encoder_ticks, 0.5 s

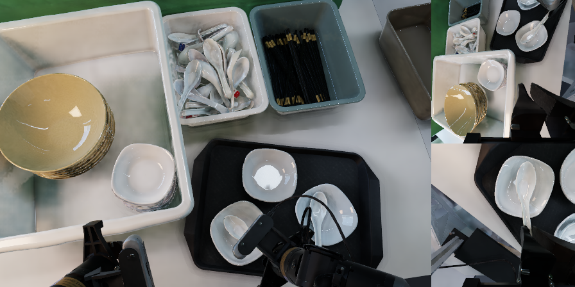R joints 58 77 -43 -4 53 22, 133 -100 91, 11 9 -99, 66 -75 1, 13. L joints -40 51 -52 0 61 50, 174 145 225, 41 -36 -84, -91 -9 -41, 15. Camera 132 18 793, 34 -5 -94, -13 -99 0
2713,2921,1553,1999,2654,2299,13,1591,2634,1457,2048,2744,2618,15

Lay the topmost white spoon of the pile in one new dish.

2701,2958,1585,2006,2599,2290,26,1591,2633,1457,2048,2744,2618,15
